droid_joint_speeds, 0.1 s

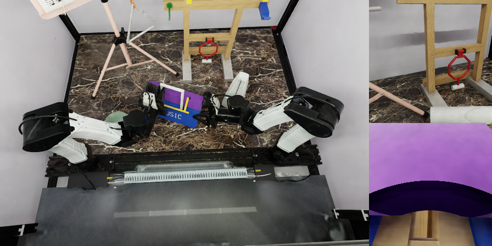R joints 55 91 18 55 -21 13, 181 -66 93, 26 92 -29, 87 -35 -34, 41. L joints -74 91 32 63 -53 4, 231 74 214, 93 -37 3, -37 -93 0, 11. Camera -189 -3 878, 38 -1 -92, -4 -100 -1

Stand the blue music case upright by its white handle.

[0.07, -0.02, -0.04, 0.04, 0.19, -0.33, 1.00, -0.09, -0.04, -0.08, 0.05, -0.09, 0.01, 1.00]
